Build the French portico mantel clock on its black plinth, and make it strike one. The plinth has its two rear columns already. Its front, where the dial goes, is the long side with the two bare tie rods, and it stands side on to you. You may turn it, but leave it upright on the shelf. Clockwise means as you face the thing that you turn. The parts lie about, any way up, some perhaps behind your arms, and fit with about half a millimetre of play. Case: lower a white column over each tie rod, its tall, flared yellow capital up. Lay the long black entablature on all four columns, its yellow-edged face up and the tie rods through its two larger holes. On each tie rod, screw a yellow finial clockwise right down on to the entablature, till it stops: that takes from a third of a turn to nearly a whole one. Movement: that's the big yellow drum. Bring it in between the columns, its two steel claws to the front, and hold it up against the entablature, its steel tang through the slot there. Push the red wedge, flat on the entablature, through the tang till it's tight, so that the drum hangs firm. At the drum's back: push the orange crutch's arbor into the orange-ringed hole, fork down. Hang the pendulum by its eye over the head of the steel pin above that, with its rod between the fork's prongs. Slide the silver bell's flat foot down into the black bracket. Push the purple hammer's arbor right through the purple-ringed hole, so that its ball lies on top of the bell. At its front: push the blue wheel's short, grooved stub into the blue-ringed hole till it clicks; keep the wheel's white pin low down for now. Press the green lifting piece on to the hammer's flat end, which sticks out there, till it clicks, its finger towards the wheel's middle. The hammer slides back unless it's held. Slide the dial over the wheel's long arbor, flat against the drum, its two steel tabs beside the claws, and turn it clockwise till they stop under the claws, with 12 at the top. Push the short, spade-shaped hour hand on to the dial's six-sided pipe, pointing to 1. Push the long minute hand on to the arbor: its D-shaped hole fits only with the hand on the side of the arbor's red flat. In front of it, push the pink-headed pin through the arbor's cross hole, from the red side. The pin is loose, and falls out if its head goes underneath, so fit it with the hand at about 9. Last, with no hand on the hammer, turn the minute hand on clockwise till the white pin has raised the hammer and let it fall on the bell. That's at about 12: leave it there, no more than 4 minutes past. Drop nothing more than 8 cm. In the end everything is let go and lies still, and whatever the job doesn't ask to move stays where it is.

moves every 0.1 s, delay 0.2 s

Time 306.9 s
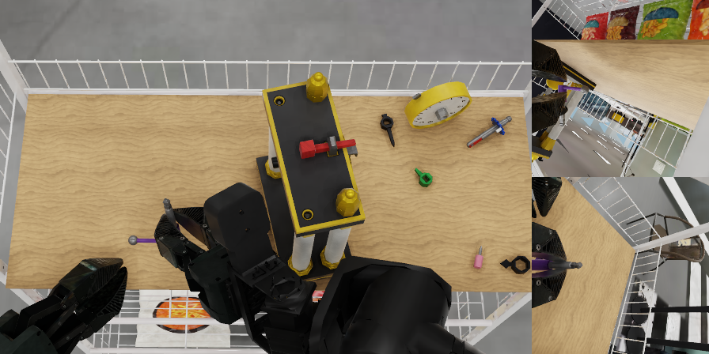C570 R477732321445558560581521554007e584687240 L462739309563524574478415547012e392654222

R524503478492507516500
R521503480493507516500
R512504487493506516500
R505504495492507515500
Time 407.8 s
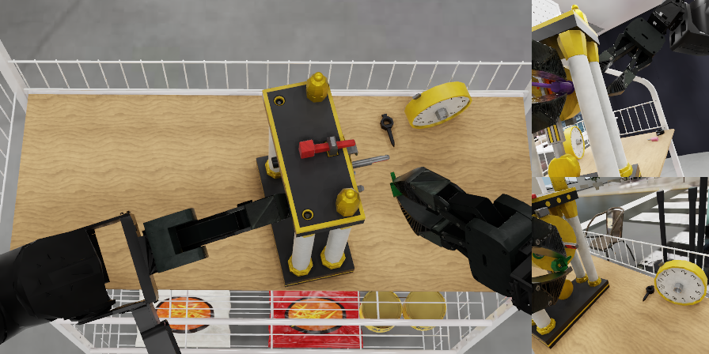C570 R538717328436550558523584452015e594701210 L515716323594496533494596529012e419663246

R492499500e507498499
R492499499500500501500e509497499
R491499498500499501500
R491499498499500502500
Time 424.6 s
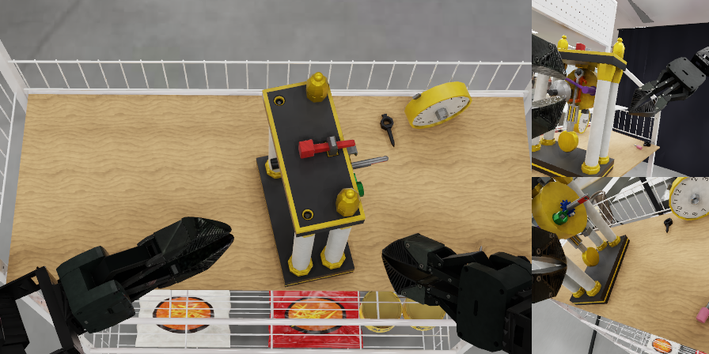C570 R535725310436561547500561420000e596703198 L493715312588498547510598485020e401659232

R498518501484505503500e503496517 L482498487483495494500
R499518509485505503500e507493526 L483496487483495493500
R501519513485506502500 L483497487483495493500
R498519513483506503500 L483497487483495494500
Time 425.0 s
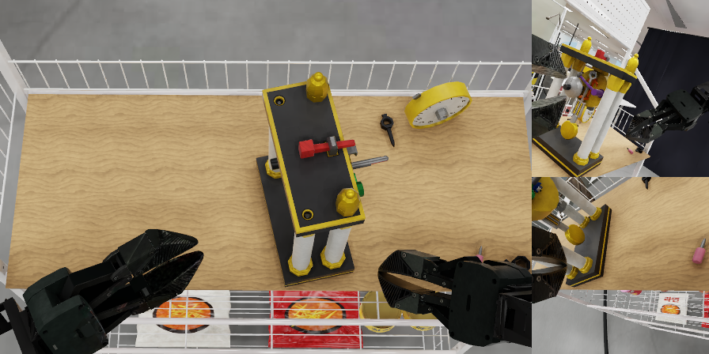C570 R535733308438569536490539409000e594703202 L484713307584502554522590462020e394656224

R498518513484505503500e500490533 L482497488483495494500
R498518513484505503500e504487534 L483495488484495493500
R501520513484506501500 L483495488484495493500
R494518509489504502500 L485496489485496494500
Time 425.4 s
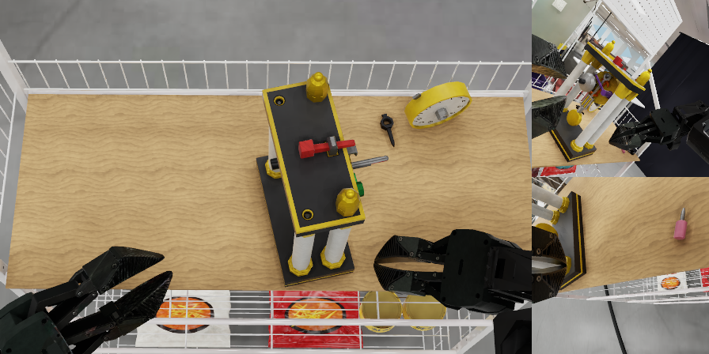C570 R535741313438574524481516403000e593701214 L476713302580509559535574443020e389653216

R490515505494501502500 L488496492488497495500
R492514502496501501500e504493510 L491496494491497496500
R494509502e509493508 L494497496494498497500
R499505500 L495497496495498498500
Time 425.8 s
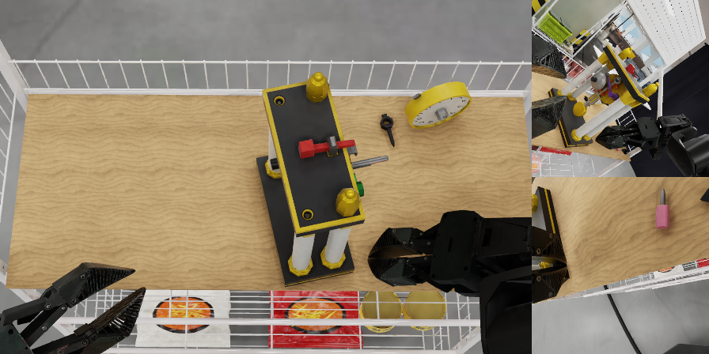C570 R534748316437576516476501403000e590698222 L470712298577515562544558431020e385649209

R498501499 L494497497495498498500
L494498497495498498500
L495498497495498498500
L495497497495498497500
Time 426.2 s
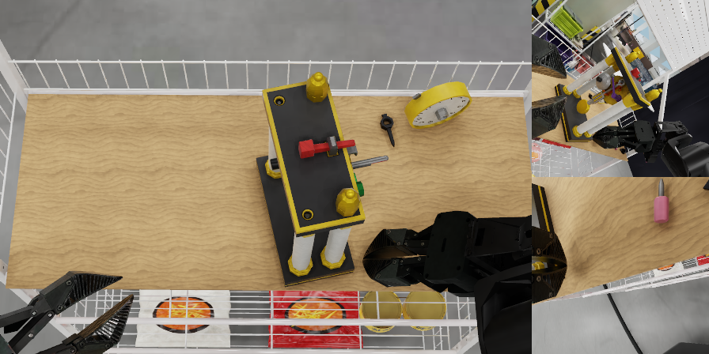C570 R533750316438577516476500403000e592697223 L468712296576517563548550428020e383648205

L495497498495499497500
L497498499497499499500
L499498500
L500498501
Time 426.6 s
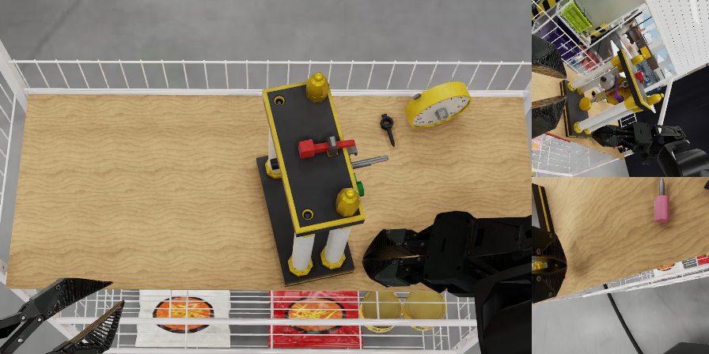C570 R533750316438576516476500403000e592697223 L465712295575520563551543426020e383646202

L499498502
L499498502
L499499501
L500499501
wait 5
R493500499
R486500498
R482500495
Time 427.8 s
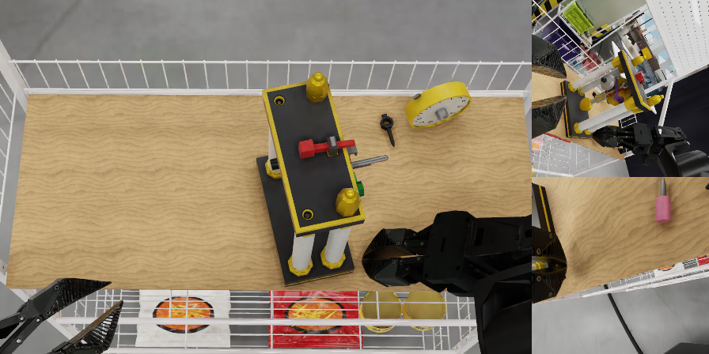C570 R532750316438576516476500403000e592697223 L465711295575520564552543426020e382646201

R483500493
R478500489
R474500487499497502500e497501499
R475500489499498501500e497501501
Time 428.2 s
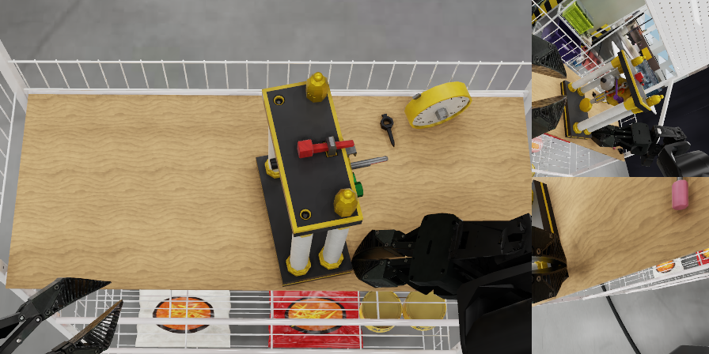C570 R529750315439577518474501404000e590697223 L465711295575520564552543426020e382646201

R477499490
R476498491
R475498491500497502500
R476499492
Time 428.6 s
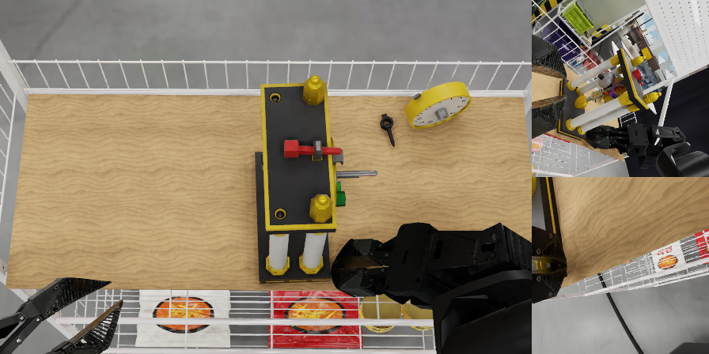C570 R522750312439578517474501403000e589698222 L465711295575520564552543426020e382646201

R476499493
R476499494
R476499495
R489495498
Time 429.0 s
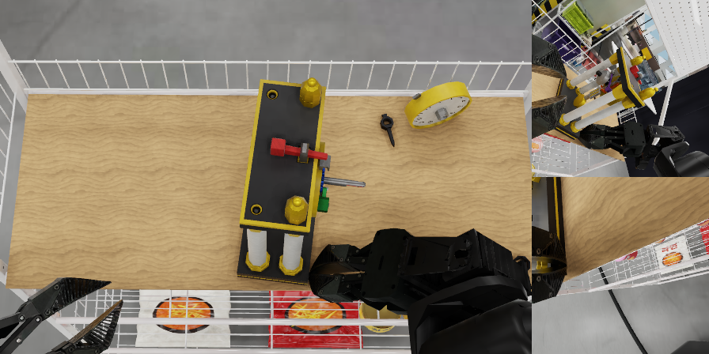C570 R516750310439577517475501403000e586699222 L465711295575520564552543426020e382646201

R501492499e508496504
R506491501e510496503
R512489504
R515485503
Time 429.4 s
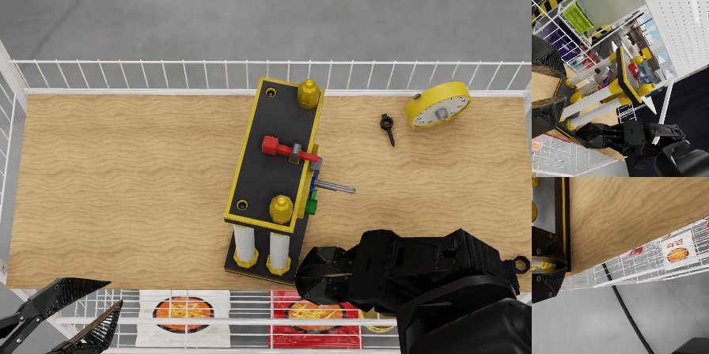C570 R513748310437576515476500403000e586698223 L465711295575520564552543426020e382646201

R511489504
R503496502
hold
hold
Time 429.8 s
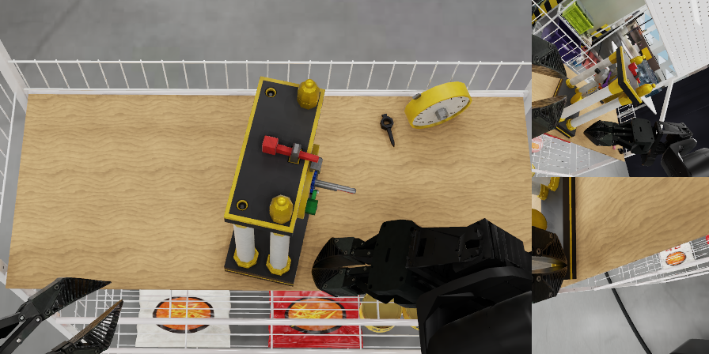C570 R517744311438577516476501403000e589697224 L465711295575520564552543426020e382646201

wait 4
R508500504503496495540
R515500508507491490540
R519500511509488488540
R517500510508488488540
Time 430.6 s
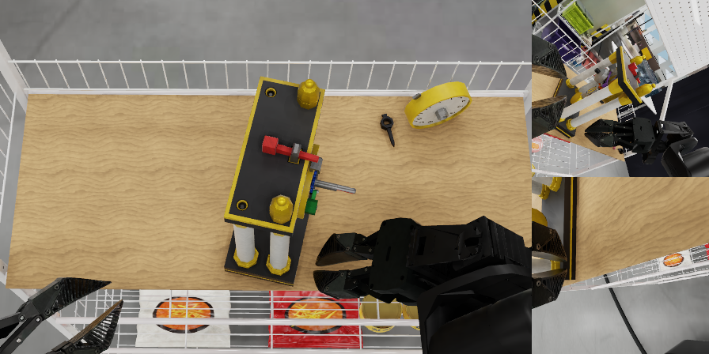C570 R519744312440579515481505402017e590696226 L465711295575520564552543426020e382646201

R518500510509489488540
R518500510509488488540
R519501509508488488530
R519500510509488488518
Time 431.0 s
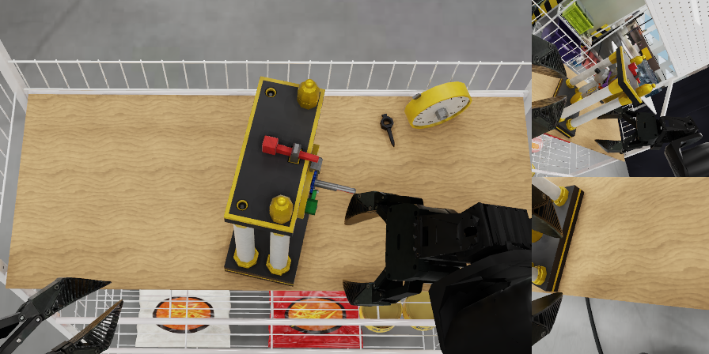C570 R526743316451585517500520402070e596691230 L465711295575520564552543426020e382646201

R518501510509488488508e515484509
R518501510508489488500e514484509
R519500510508489487500
R518500510509488488500
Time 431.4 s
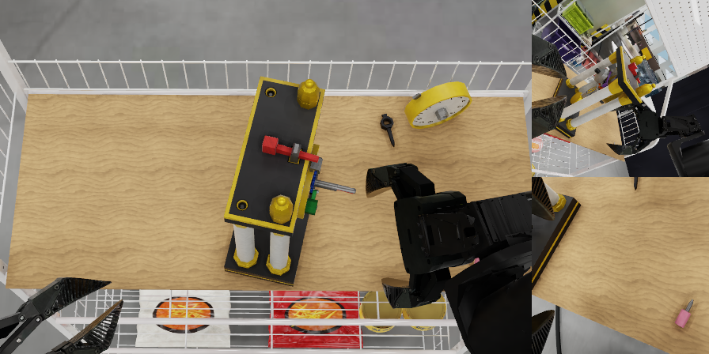C570 R533743321462590521521531407095e601686233 L465711295575520564552543426020e382646201

R518500510509488488500
R519500511509489488500
R518499510509489488500
R519500510508489488500
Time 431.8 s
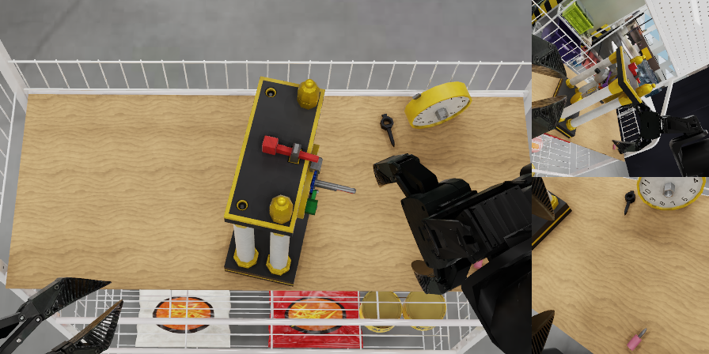C570 R540743325474592528542537417095e605681236 L465711295575520564552543426020e382646201

R518500510508488488500
R519500510509488488500
R518500510509489488500
R516500509508489488500
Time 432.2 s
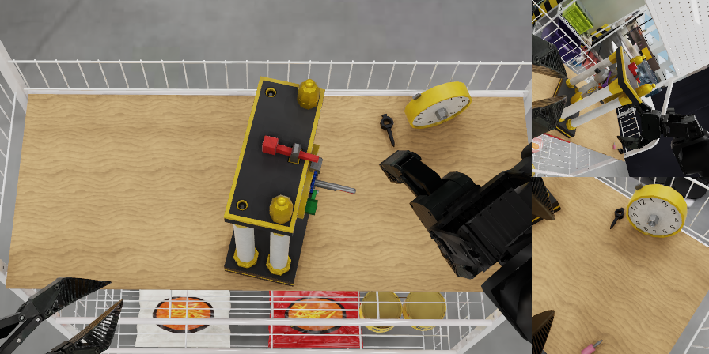C570 R547742330484591537562539432095e609677237 L465711295575520564552543426020e382646201

R512499510508488488500
R510499510508488488500
R506500510508488488500
R505500510508488488500
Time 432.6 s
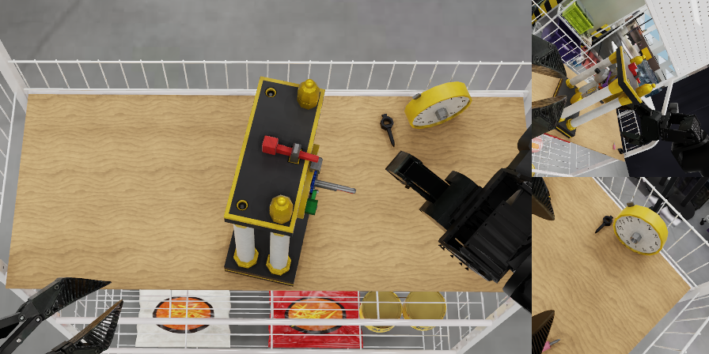C570 R552741334492588547579535449095e611673238 L465711295575520564552543426020e382646201

R504500509508489489500
R505500509509489489500
R504500509508488488500
R503500509508488488500
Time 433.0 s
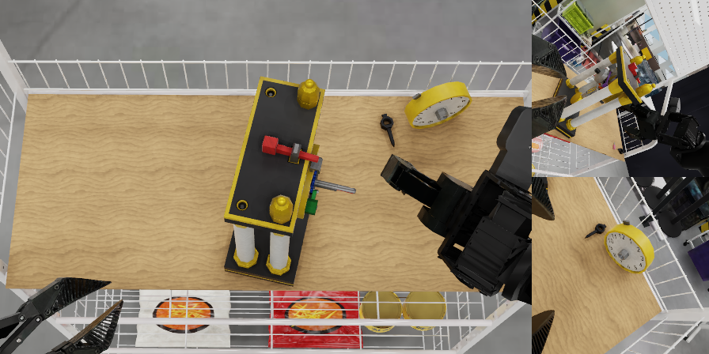C570 R554741339497582558591526468095e612671239 L465711295575520564552543426020e382646201

R503499510508488488500
R504501508508488488500
R504500509508489489500
R504501508508489488500
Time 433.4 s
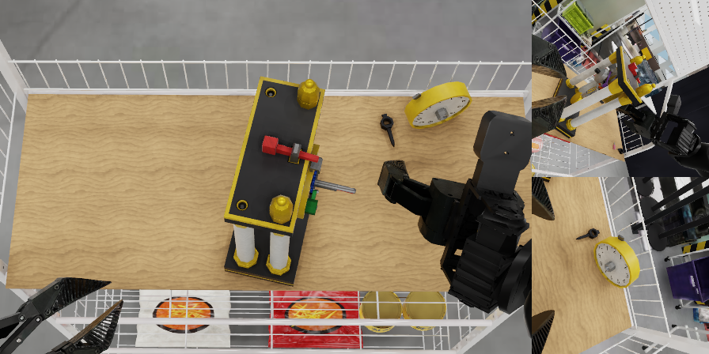C570 R554740344499574568598513487095e612670240 L465711295575520564552543426020e382646201

R504500509508488488500
R504501509508488488500
R505500509508489488500e501502498
R504501508508489489500e501502498
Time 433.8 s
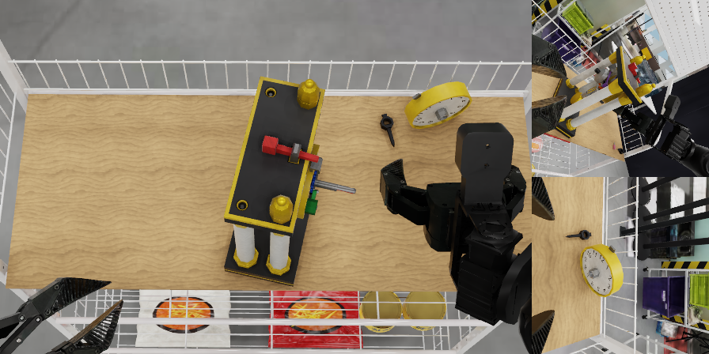C570 R555739348498564577600497506095e613668240 L465711295575520564552543426020e382646201

R504502508508489489500
R506502508507489488500
R505501510508489488500
R505501511508489488500
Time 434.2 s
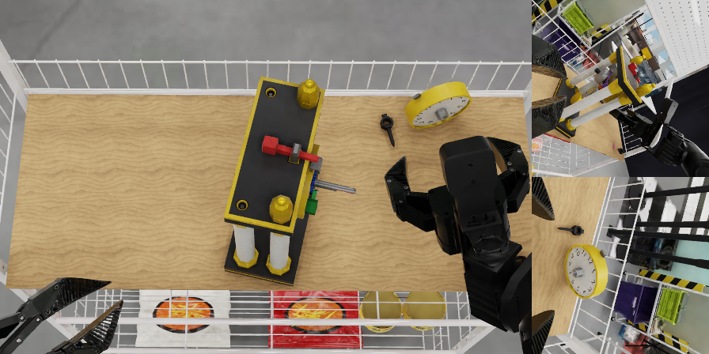C570 R556738352493554584595479521095e613668240 L465711295575520564552543426020e382646201

R503505509504493492500
R501505508502497497500
R500504507
R502505506501499498500
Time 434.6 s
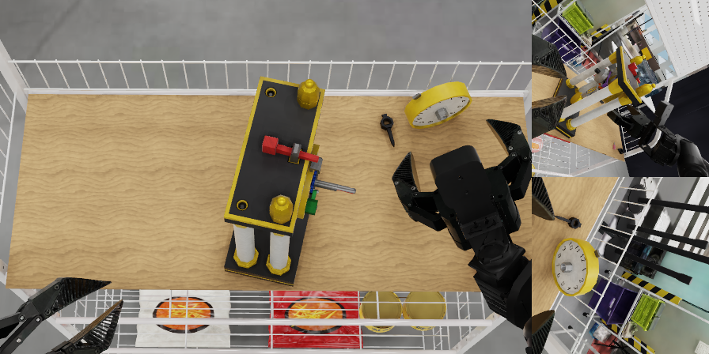C570 R557738357489547588589465530095e612668241 L465711295575520564552543426020e382646201

R501504506
R501505506500499498500
R500503505
R501502502
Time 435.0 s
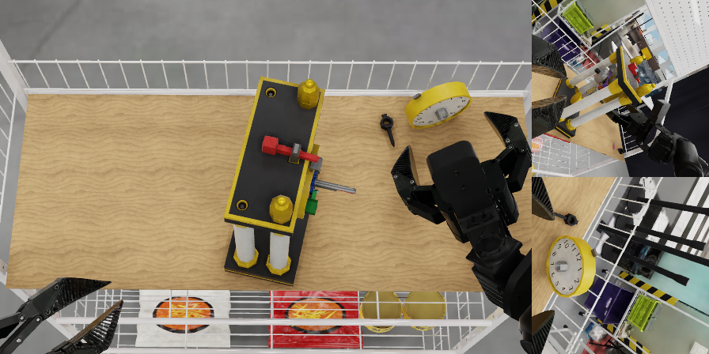C570 R557740359489546588588463530095e610669242 L465711295575520564552543426020e382646201

hold
hold
hold
R500506508
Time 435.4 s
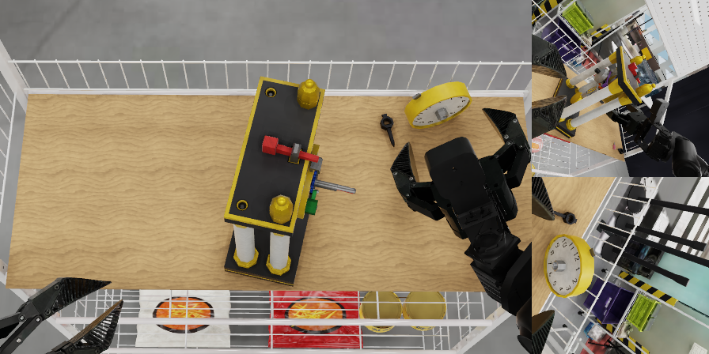C570 R557740360489546588587462531095e608669243 L465711295575520564552543426020e382646201

R500510516
R501510517
R502509515
R502507511
R501505508
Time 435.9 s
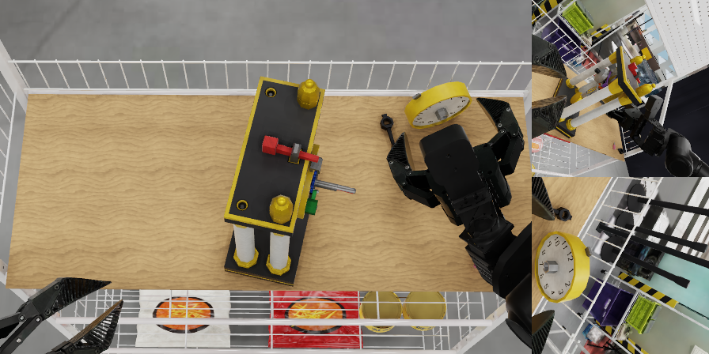C570 R556743366488546588587462531095e603671245 L465711295575520564552543426020e382646201

R501503505
R500502504
R500501503
hold
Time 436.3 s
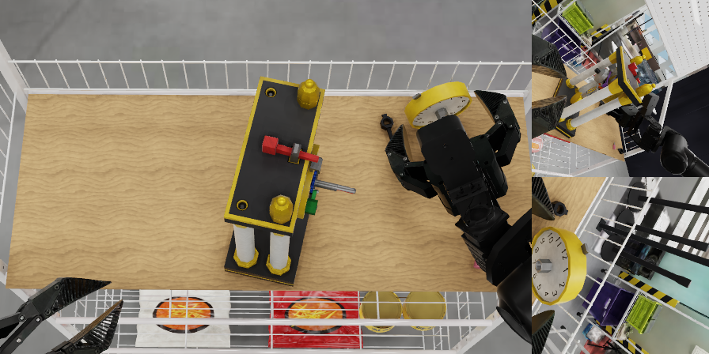C570 R556745369489546588587462531095e599672247 L465711295575520564552543426020e382646201

R500500501501499500460
R500500500501499500460
R501502499500500500460
R501503498499500500460
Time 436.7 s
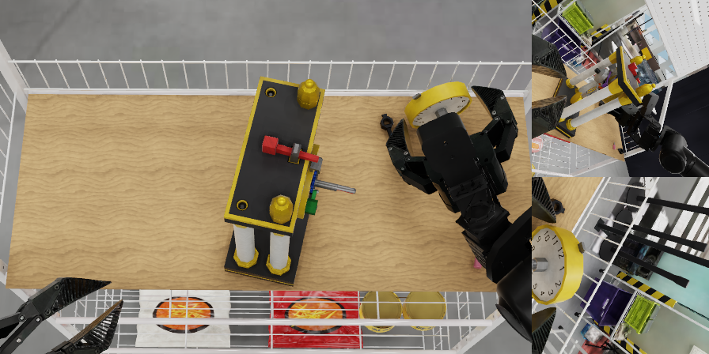C570 R556745370488545589587462531086e599672247 L465711295575520564552543426020e382646201

R501503498499500500460
R501503499499500500460
R501498497
R501494495
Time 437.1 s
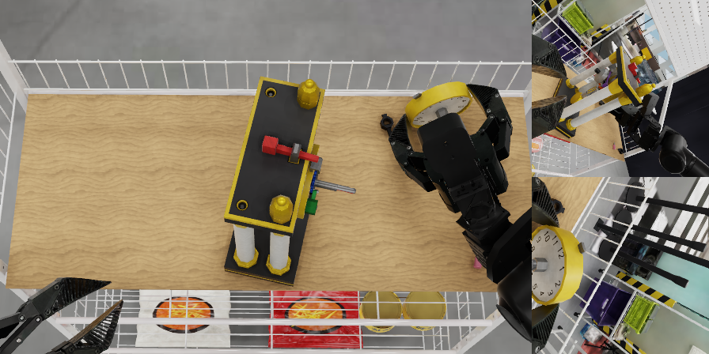C570 R556745370488545589587462531081e599672247 L465711295575520564552543426020e382646201

R501484494
R499475493
R498482497
R497493500
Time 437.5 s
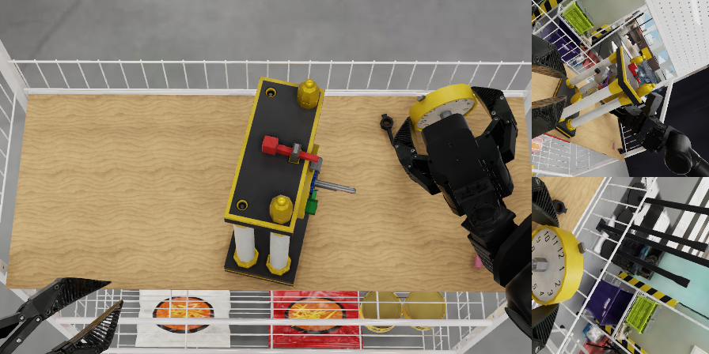C570 R557741367488546588587462531081e602670246 L465711295575520564552543426020e382646201

hold
hold
R492495489498493502490
R485491479496486503490
R485487477496484503490
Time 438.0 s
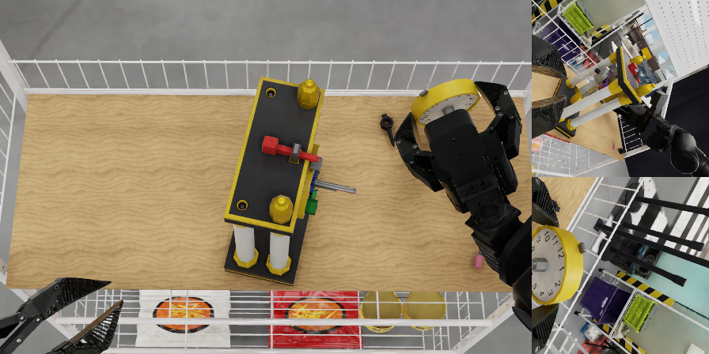C570 R555738366486546588586463534081e606667245 L465711295575520564552543426020e382646201

R482486477496484504490
R483486477496484504490
R483487478497484504490
R484487478497484504490
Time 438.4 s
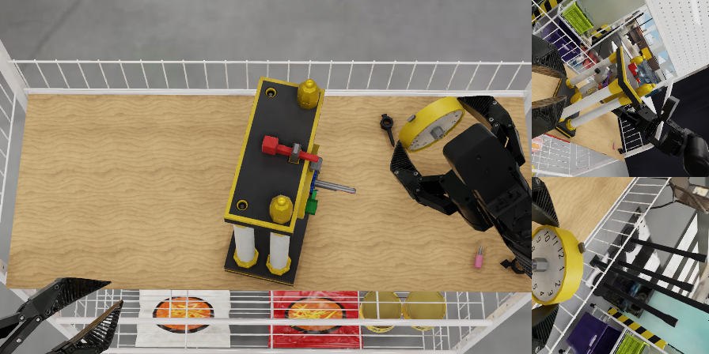C570 R549733356464550578578471555081e615662242 L465711295575520564552543426020e382646201

R484488477496484504490
R485487478496484504490
R484487478496484504490
R485487478496485504490
